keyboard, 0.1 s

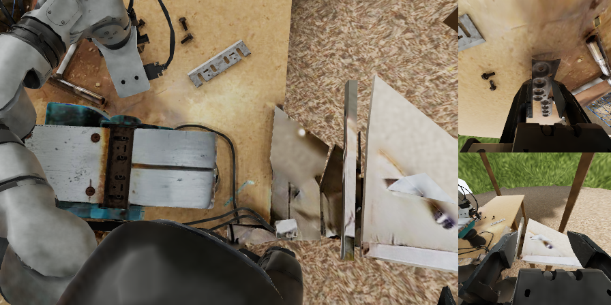R 281 530 -76, 4 26 96, 100 4 -5, 80. L -166 725 285, -3 100 9, -95 0 -32, 30. Camera 761, 0 99 16, 100 0 0

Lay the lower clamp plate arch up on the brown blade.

L> x30
